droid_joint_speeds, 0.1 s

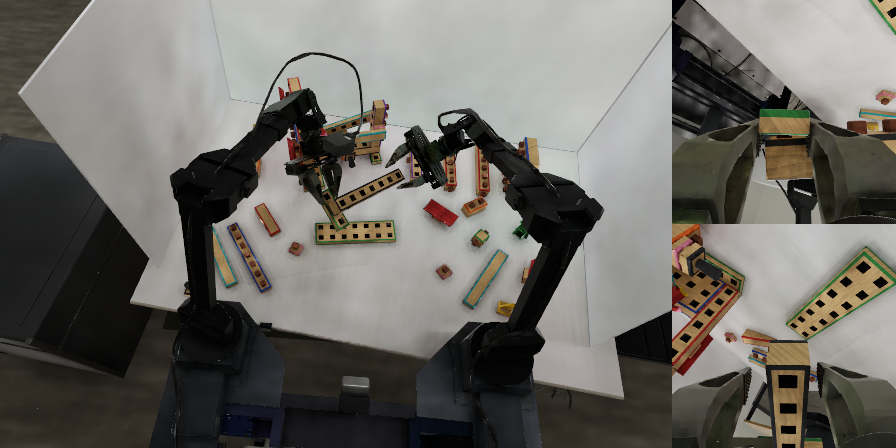R joints 8 18 7 46 68 35, 406 -79 206, -5 66 -75, -74 -53 -41, 52. L joints -19 21 -5 -29 104 112, 303 81 247, -59 -29 -76, 67 -70 -26, 31. Camera -197 31 996, 50 3 -87, 7 -100 1

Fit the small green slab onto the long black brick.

[0.00, 0.02, -0.03, 0.00, 0.01, 0.01, 0.21, 0.02, 0.00, 0.00, -0.03, 0.00, 0.03, 1.00]
